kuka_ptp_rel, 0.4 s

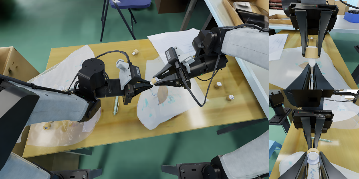R joints 2 103 70 -67 -65 -102, 285 -87 147, -11 91 -41, 99 12 0, 21. L joints -29 104 34 56 53 8, 281 -57 125, 13 -98 -14, -99 -14 4, 7. Camera 52 12 551, 45 -5 -89, -5 -100 3

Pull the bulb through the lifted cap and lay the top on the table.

R: PTP_REL {A1 -0.19, A2 0.97, A3 0.85, A4 -1.42, A5 -0.10, A6 -1.15}
R: GRIP(39.7)
L: PTP_REL {A1 0.15, A2 -0.04, A3 0.03, A4 -0.19, A5 -0.21, A6 0.06}
L: GRIP(0.0)
